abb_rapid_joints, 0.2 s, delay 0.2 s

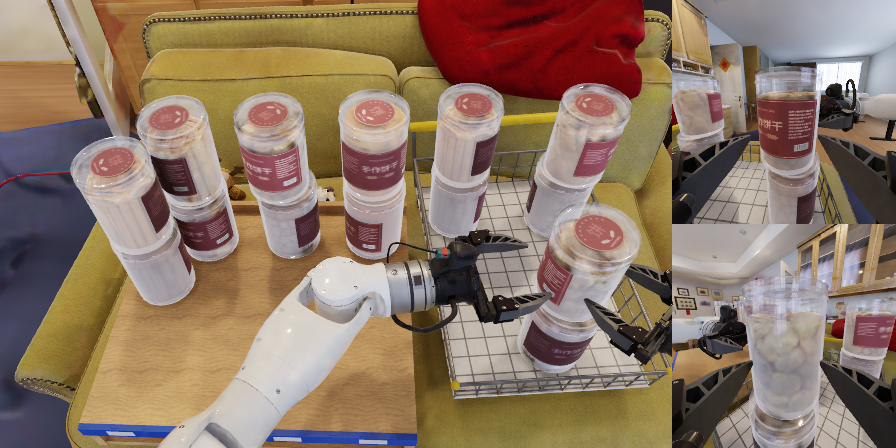R joints -100 -45 115 -74 43 -3 73, 463 -368 271, 72 70 -2, 70 -72 0, 87. L joints 52 -88 -49 -60 -25 -1 -49, 496 -258 276, 12 -99 0, -99 -12 0, 87. Camera 4 -1 966, 65 4 -76, 1 -100 -4
T_ROB_R: MoveAbsJ [-99.9,-45.5,115.3,-73.9,42.8,-3.1,73.5], vmax, fine, tool0;
T_ROB_R: g_MoveTo 87.4;
T_ROB_L: MoveAbsJ [52.0,-88.5,-48.8,-59.6,-25.5,-0.6,-48.8], vmax, fine, tool0;
T_ROB_L: g_MoveTo 87.4;

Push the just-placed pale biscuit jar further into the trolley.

T_ROB_R: MoveAbsJ [-119.8,-52.9,122.7,-96.3,35.6,4.5,51.6], vmax, fine, tool0;
T_ROB_R: g_MoveTo 87.0;
T_ROB_L: MoveAbsJ [60.8,-75.8,-52.9,-75.4,-27.2,3.4,-47.4], vmax, fine, tool0;
T_ROB_L: g_MoveTo 70.8;
